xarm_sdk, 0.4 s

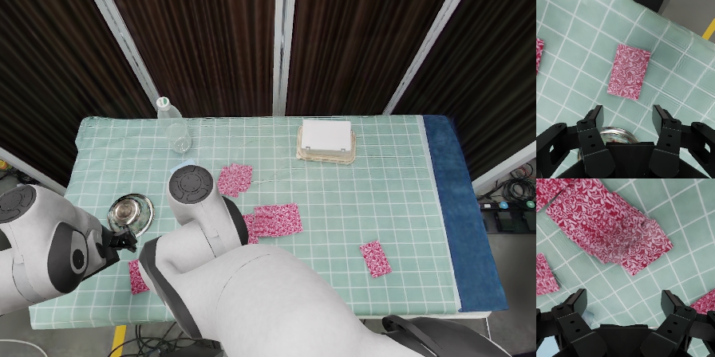R 409 210 99, 5 17 -98, -92 40 2, 82. L 312 386 102, -5 -8 -100, -60 80 -4, 55. Camera 214 13 892, 39 5 -92, 12 -99 0
right.set_servo_cartesian([408.6, 209.8, 98.6, 178.8, 10.0, -113.8])
right.set_gripper_position(822)
left.set_servo_cartesian([312.0, 385.7, 102.2, -177.8, -5.0, -143.1])
left.set_gripper_position(547)

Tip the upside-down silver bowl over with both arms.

right.set_servo_cartesian([408.0, 255.5, 96.1, 179.3, 10.3, -110.4])
left.set_servo_cartesian([350.5, 419.0, 110.9, -177.5, -10.2, -130.2])
left.set_gripper_position(432)
